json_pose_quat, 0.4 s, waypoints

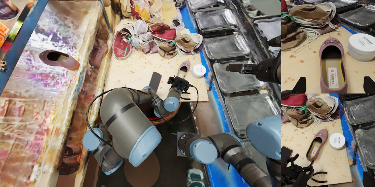R 370 -359 437, 51 3 -86, 0 -100 -3, 88. L 459 -216 109, 78 -34 -53, -39 -92 0, 88. Camera 105 9 869, 27 7 -96, 10 -99 -5
{"right": {"position": [0.370, -0.359, 0.437], "rotation": [0.017, -0.965, 0.003, -0.262], "gripper": 0.088}, "left": {"position": [0.459, -0.216, 0.109], "rotation": [0.099, 0.856, -0.174, 0.477], "gripper": 0.088}}

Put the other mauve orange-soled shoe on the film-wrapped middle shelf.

{"left": {"position": [0.494, -0.234, 0.041]}}
